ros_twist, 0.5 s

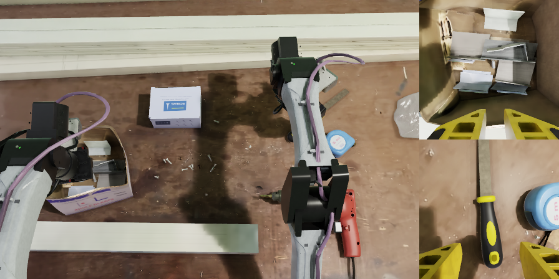R 499 -296 93, 10 -43 -90, -78 -59 20, 47. L 346 230 153, 22 3 -98, 11 -99 -1, 15. Camera 78 -48 995, 36 -1 -93, -3 -100 0

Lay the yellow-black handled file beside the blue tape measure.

finished: true
